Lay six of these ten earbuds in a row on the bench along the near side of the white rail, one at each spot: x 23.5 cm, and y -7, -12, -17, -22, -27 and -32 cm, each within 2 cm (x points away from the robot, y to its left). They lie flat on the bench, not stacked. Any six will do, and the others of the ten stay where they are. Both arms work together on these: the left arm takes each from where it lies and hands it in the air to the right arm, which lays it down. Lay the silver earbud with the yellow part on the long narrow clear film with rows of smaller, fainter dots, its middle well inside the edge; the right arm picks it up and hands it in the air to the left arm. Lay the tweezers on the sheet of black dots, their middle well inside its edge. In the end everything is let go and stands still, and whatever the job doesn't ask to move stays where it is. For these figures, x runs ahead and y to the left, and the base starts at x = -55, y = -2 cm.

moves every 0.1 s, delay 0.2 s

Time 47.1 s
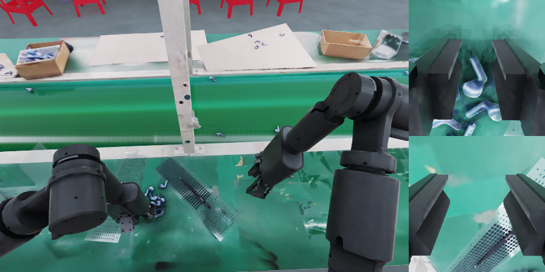C555 R527633302482598503478499402039e541583238 L450652284500600501401500488021e396591248 E500550

L500502500
L500503500
L500503500
hold
hold
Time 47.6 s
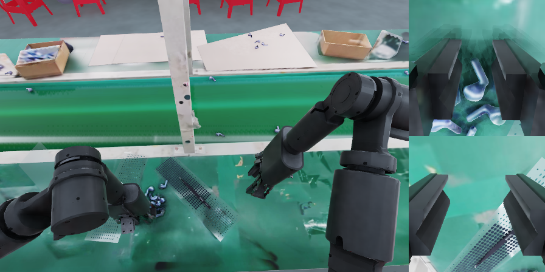C555 R527633302482598503478499402039e541583238 L450653284500600501401501488021e396592248 E500550

hold
hold
hold
L501501500
L500502500
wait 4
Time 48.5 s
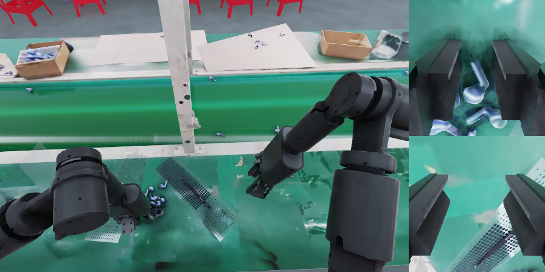C555 R527633302482598503478499402039e541583238 L450653284501600501401501488022e396592247 E500550

L500501500
L500502500
hold
hold
hold
hold
L500501500
L500502500
L501502500
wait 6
L500499501
L500498501
